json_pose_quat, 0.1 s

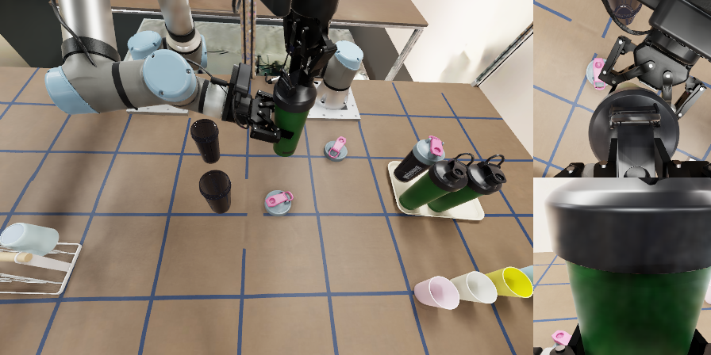R 420 115 291, 8 96 -26, 100 -9 0, 76. L 419 106 430, 0 0 -100, -90 -43 0, 31. Camera 819 15 709, -50 7 -86, 2 100 6
{"right": {"position": [0.420, 0.115, 0.291], "rotation": [0.411, -0.584, -0.536, -0.450], "gripper": 0.076}, "left": {"position": [0.419, 0.106, 0.430], "rotation": [0.002, -0.846, 0.534, -0.001], "gripper": 0.031}}

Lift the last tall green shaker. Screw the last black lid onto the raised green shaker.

{"right": {"position": [0.421, 0.115, 0.291], "gripper": 0.035}, "left": {"position": [0.419, 0.106, 0.427], "rotation": [0.002, -0.797, 0.603, -0.001], "gripper": 0.000}}
